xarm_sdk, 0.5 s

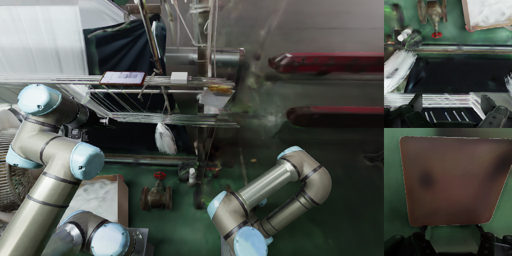R 272 -393 15, 7 3 -100, 99 -7 7, 65. L 367 315 799, 48 2 -88, 1 100 3, 88. Camera -83 -64 1341, 63 4 -77, 3 -100 -2
right.set_servo_cartesian([271.8, -393.0, 15.5, 175.9, -2.2, 85.9])
right.set_gripper_position(631)
left.set_servo_cartesian([367.4, 315.3, 798.6, 178.4, 28.7, 178.7])
left.set_gripper_position(850)

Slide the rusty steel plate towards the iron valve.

right.set_servo_cartesian([273.3, -360.6, 16.1, 176.0, -3.7, 80.8])
right.set_gripper_position(637)
